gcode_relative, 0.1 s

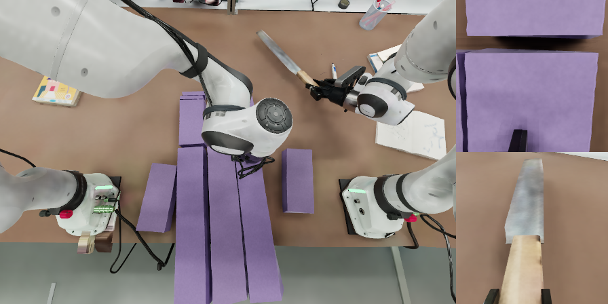R 479 -360 51, 71 53 -46, 60 -80 1, 35. L 119 -62 74, 1 0 -100, 12 -99 0, 0. Camera -29 15 695, 28 -1 -96, 1 -100 1

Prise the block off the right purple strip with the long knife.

T1 G91 G1 X0.0 Y0.0 Z0.0 A0.1 B0.0 C-0.1 S0.0
T2 G91 G1 X0.0 Y0.0 Z0.0 A0.0 B0.0 C0.0 S0.1
